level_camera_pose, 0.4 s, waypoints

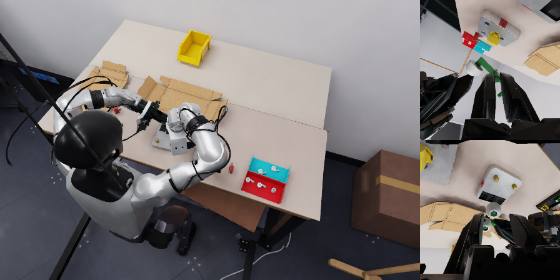R -126 780 494, -21 90 38, -97 -13 -22, 34. L -147 802 542, 83 50 -27, 5 41 91, 8. Camera 937, 0 86 50, 100 0 0
R468695374479590538403487478034 L463701385583550473505541591008

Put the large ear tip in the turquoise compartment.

R468700376479590538404487477034 L463701385583550473505541591000
